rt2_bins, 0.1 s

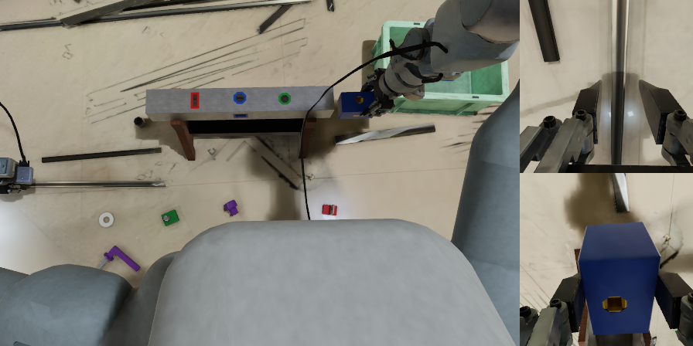R 418 -227 251, -1 23 -97, -100 0 2, 51. L 271 676 62, 0 0 -100, -100 0 0, 32. Camera 101 26 1196, 16 0 -99, -2 -100 0

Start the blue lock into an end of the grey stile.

0 128 129 128 129 128 129 232 128 128 128 128 128 128 175
